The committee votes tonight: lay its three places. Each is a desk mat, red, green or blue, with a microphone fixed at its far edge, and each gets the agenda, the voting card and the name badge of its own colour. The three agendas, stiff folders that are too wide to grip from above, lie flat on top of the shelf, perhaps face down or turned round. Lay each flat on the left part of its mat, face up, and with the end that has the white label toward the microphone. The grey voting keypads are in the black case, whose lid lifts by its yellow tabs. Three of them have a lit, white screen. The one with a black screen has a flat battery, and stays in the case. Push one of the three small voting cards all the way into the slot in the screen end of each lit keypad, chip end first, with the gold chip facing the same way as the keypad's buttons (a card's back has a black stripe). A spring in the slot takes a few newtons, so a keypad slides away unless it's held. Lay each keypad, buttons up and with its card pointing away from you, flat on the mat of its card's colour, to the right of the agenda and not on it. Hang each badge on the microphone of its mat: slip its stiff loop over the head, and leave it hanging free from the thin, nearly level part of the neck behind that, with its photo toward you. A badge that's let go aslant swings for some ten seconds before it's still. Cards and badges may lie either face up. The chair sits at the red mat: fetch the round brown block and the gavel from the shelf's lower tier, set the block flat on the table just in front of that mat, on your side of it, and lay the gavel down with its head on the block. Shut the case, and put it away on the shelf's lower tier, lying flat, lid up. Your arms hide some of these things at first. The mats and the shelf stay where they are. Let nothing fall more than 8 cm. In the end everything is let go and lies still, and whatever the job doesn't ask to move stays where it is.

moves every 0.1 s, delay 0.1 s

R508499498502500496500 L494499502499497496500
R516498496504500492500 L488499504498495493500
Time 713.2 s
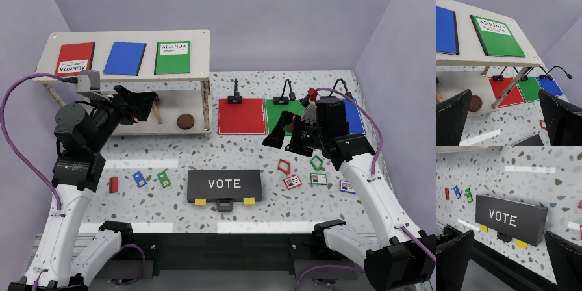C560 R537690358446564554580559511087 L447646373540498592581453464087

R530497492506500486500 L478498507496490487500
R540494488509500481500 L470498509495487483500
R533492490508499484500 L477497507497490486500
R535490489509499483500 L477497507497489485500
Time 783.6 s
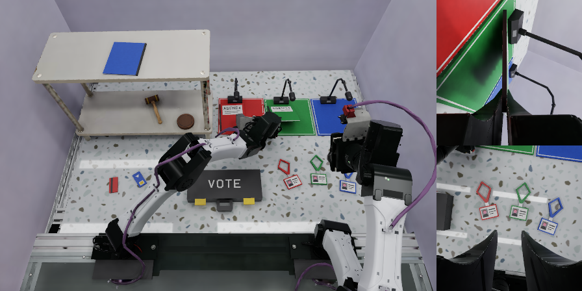C560 R576683345490567574599499514028 L551729409532545584500412547005

hold
hold
hold
hold
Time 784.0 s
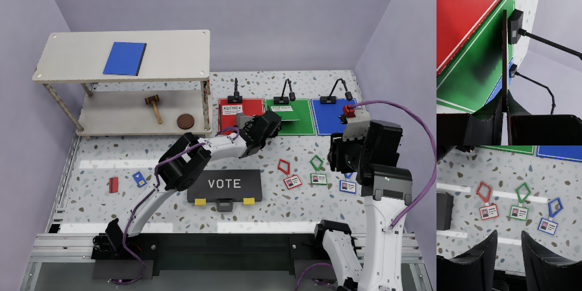C560 R576683345490567574599499514028 L551729409533545583500412547005

hold
hold
L500501499500500500526
L500501499500500500526
L500500499500500500523
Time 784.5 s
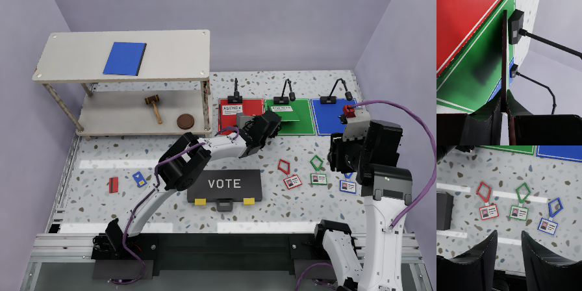C560 R576683345490567574599499514028 L551731409532546582502413548028

L501494501
L502489502502499497500
L502489502502499497500
L502489501502499497500
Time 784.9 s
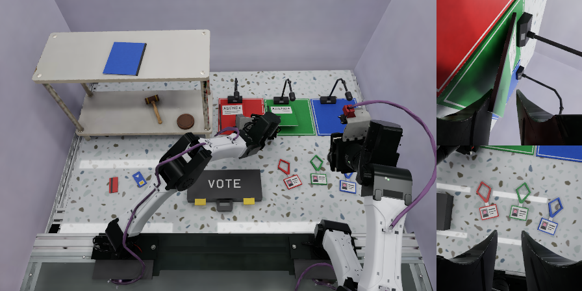C560 R576683345490567574599499514028 L551732409532547582503413549030

L502493499502499497500
L502497497502499497500
L502503494502499497500
L501510490
L501513486
L501513484
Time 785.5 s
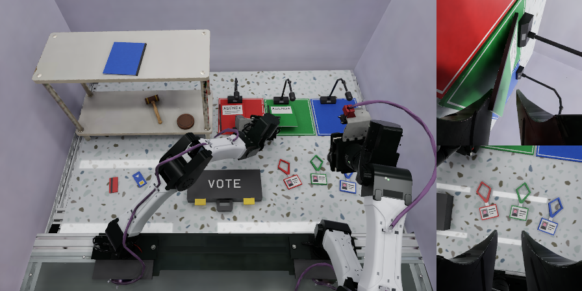C560 R576683345490567574599499514028 L550734408532547582503413548030

L502507480
L504502475
L506497472501499497500
L506493470
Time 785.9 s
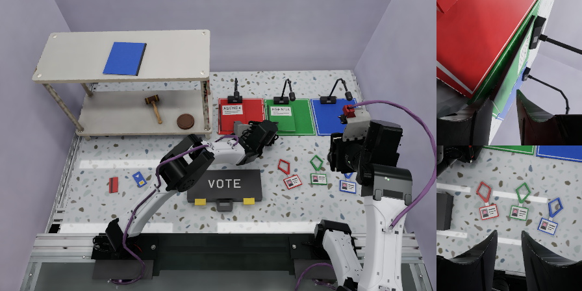C560 R576683345490567574599499514028 L549738405531545584501412547030

L506487466
L505480465
L501467466500501501500
L495453470
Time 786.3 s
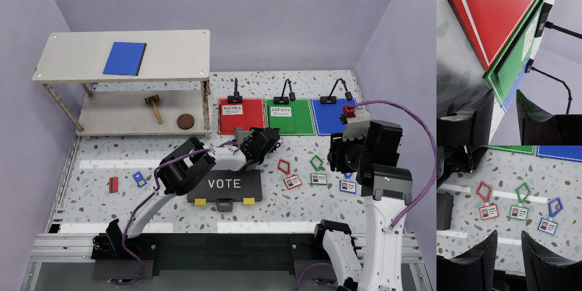C560 R576683345490567574599499514028 L550737396533546582502413548030

L480440476500500503507
L468434479500501504507
L455438480500502507511
L448445480499503509506
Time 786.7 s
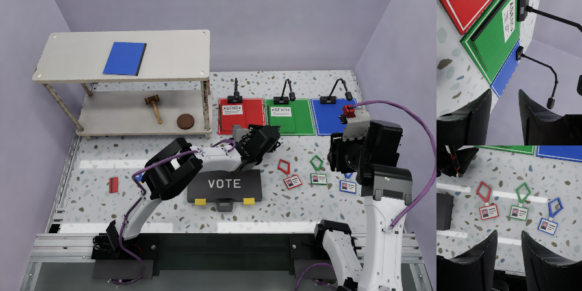C560 R576683345490567574599499514028 L545718390534546582503412547038

L443455481499503510510
L438463484498502510506
L435469484499501510510
L435471483499501510507
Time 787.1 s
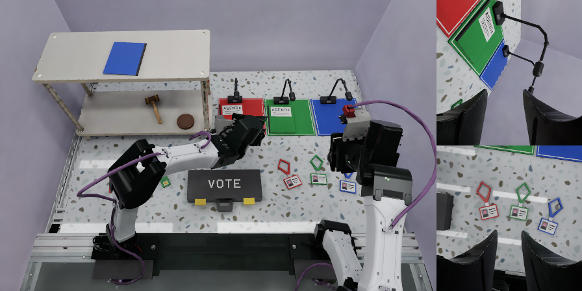C560 R576683345490567574599499514028 L527701386532546583508412546048

L441477483500500509511
L447482485500500508507
L452488486499499507500
L467499489498500507500
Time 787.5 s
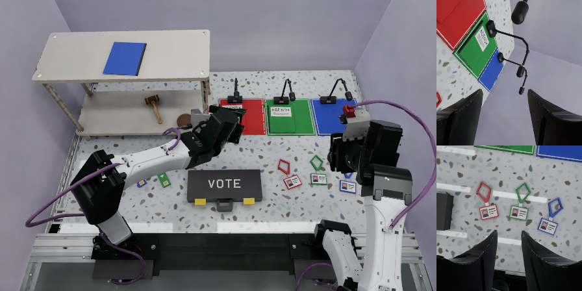C560 R576683345490567574599499514028 L511691384529545585510411544059

L466499490499499506506
L464498490499498506506
L455496489500497506500
L465494491500498504500
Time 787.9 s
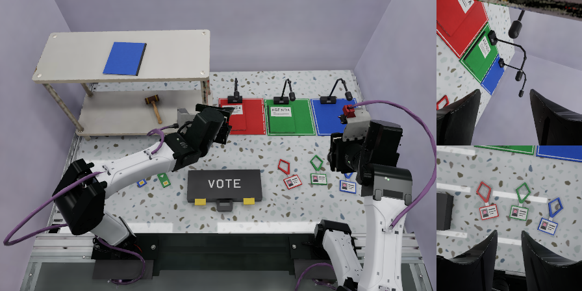C560 R576683345490567574599499514028 L501688382525545586511411543064

L464492492501497504506
L464496492501496504506
L456499492501495506500
L464500493500496505500
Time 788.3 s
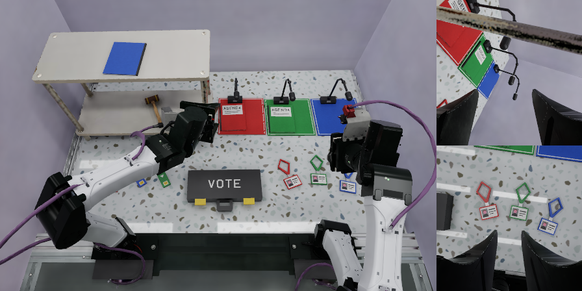C560 R576683345490567574599499514028 L490683381522542588509409540070

L463496494501495505506
L462497495502494505506
L455499494502492505500
L464501495501494505500
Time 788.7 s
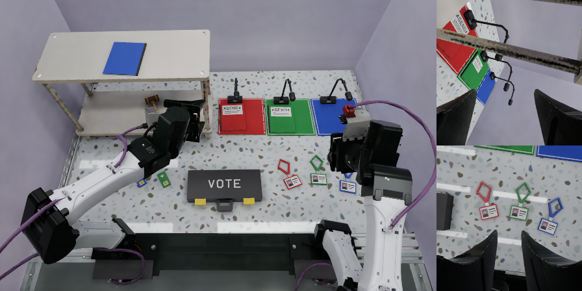C560 R576683345490567574599499514028 L479678381517538591507407537075

L464497496502493505500
L462498497502492505500
L454499498502491506500
L463500497501492505500
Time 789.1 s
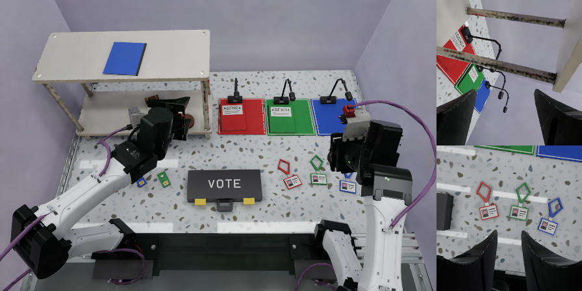C560 R576683345490567574599499514028 L468673380510533594505406533075

L464497498502492506505
L465498498502493506505
L457497499503491507500
L466499498502493506500
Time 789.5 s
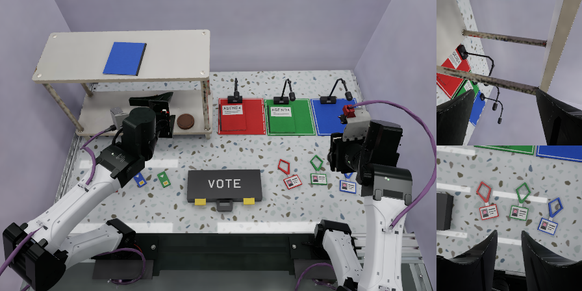C560 R576683345490567574599499514028 L457668381501528596504404528080

L463492498504493507500
L457487501505492509500
L445478505507491512500
L444469506509493515500
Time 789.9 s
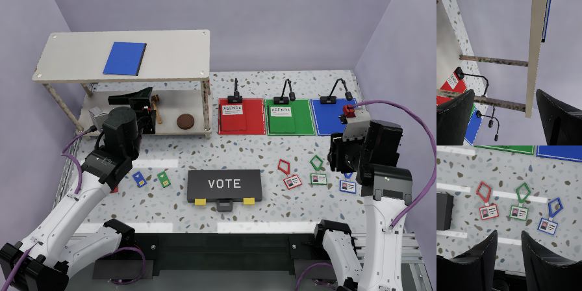C560 R576683345490567574599499514028 L441662382488521597506403522080

L457466507509498516500
L469462508509502517500
L487467505508505512500
L500476503506506508500
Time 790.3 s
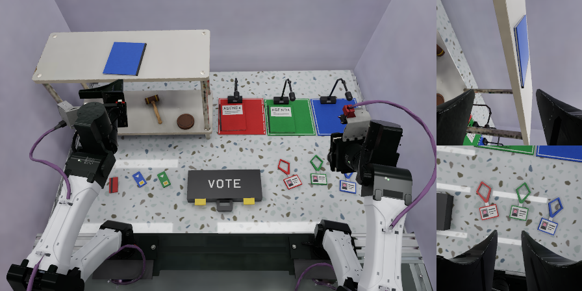C560 R576683345490567574599499514028 L425655384478513597518403517080

L508487502503506505500
L508491502502505503500
L506491502502503501500
L506491502503503501500
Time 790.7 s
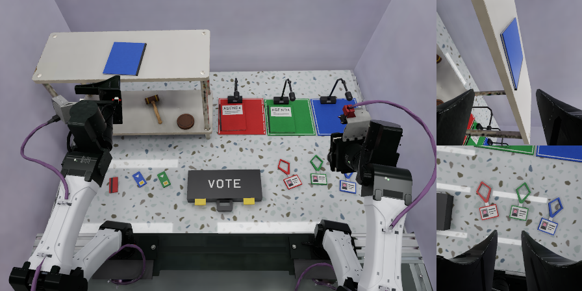C560 R576683345490567574599499514028 L426654384481512597522404516080

L504491501503502500500
L503493501
L502496500
L502497500
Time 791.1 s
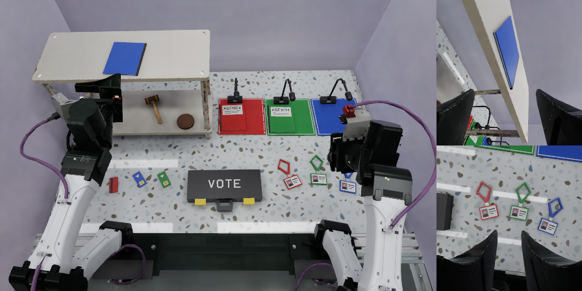C560 R576683345490567574599499514028 L427652384482509598523403513080

hold
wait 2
L499502508500499498500
L499504516500499495500
L498505527501499491500
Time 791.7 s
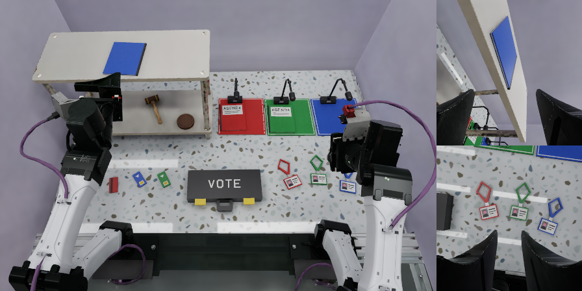C560 R576683345490567574599499514028 L427651385482508598522403512080

L498506535502499487500
L497507539503499485500
L495503539504498484500
L495498535506498484500
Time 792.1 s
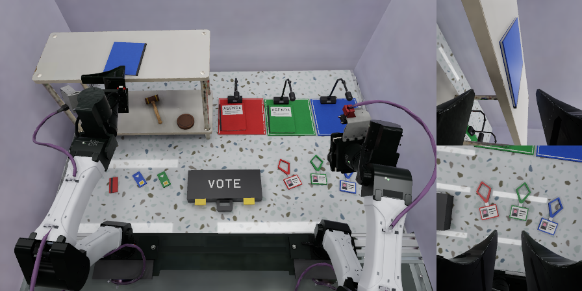C560 R576683345490567574599499514028 L428658397483514597513402516080

L495492533508498485500
L495494528507499488500
L495498523505499491500
L496500515504499493500
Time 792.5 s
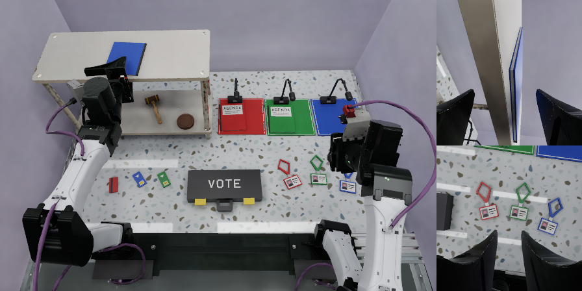C560 R576683345490567574599499514028 L427659407483512598503401513080

L496502509504499495500
L496505503503499496500
L496510500502499497500
L496515499
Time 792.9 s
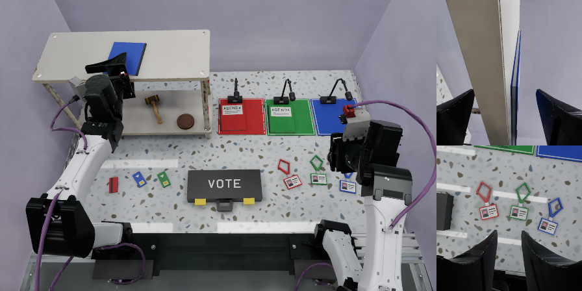C560 R576683345490567574599499514028 L428657409483508598501400508080

L496522497
L496523497498499498500
L496523496498499498500
L495520496498499498500
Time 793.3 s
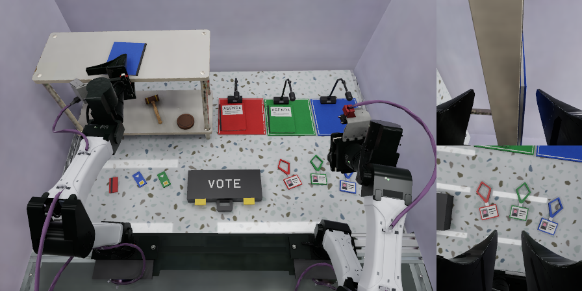C560 R576683345490567574599499514028 L428660409483507598500400508080

L496518496498499498500
L496518495
L496517496498499498500
L496516496497499498500
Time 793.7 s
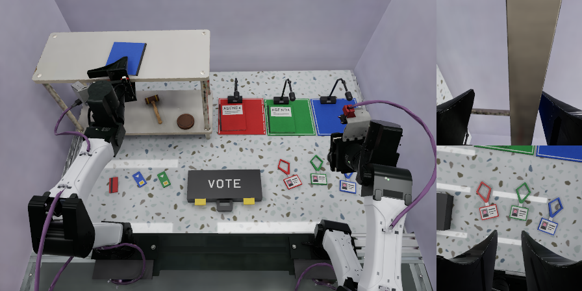C560 R576683345490567574599499514028 L428662409483508598500400508080

L496512496498499498500
L496512496
L496512496
L496512496498499498500
L496511496
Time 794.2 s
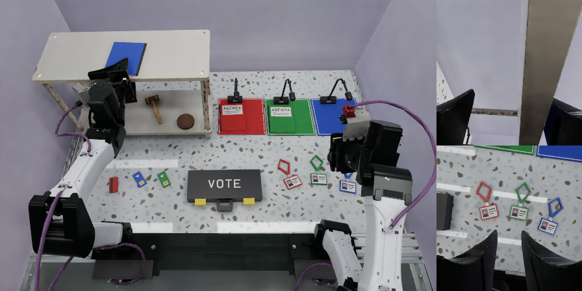C560 R576683345490567574599499514028 L427664409483508598500400508080

L496506497
L497505498
L498505499
L499505500
